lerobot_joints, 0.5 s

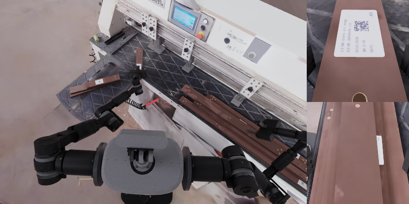R joints -116 45 160 -94 95 115 -75, 326 -686 138, 42 55 -72, 80 -60 1, 80. L joints -130 -114 122 -27 50 39 -73, 835 114 17, 81 3 -58, 4 -100 0, 80. Camera -112 -35 1287, 45 1 -89, 4 -100 1
{"right_j1.pos": -116.3, "right_j2.pos": 45.5, "right_j3.pos": 160.3, "right_j4.pos": -93.8, "right_j5.pos": 95.5, "right_j6.pos": 115.5, "right_j7.pos": -74.5, "right_grip.pos": 100, "left_j1.pos": -130.2, "left_j2.pos": -113.8, "left_j3.pos": 122.1, "left_j4.pos": -27.1, "left_j5.pos": 50.0, "left_j6.pos": 39.4, "left_j7.pos": -73.4, "left_grip.pos": 100}

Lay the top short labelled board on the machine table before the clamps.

{"right_j1.pos": -116.3, "right_j2.pos": 45.5, "right_j3.pos": 160.3, "right_j4.pos": -93.8, "right_j5.pos": 95.5, "right_j6.pos": 115.5, "right_j7.pos": -74.5, "right_grip.pos": 100, "left_j1.pos": -126.4, "left_j2.pos": -113.5, "left_j3.pos": 121.5, "left_j4.pos": -37.6, "left_j5.pos": 46.7, "left_j6.pos": 44.5, "left_j7.pos": -65.2, "left_grip.pos": 99}
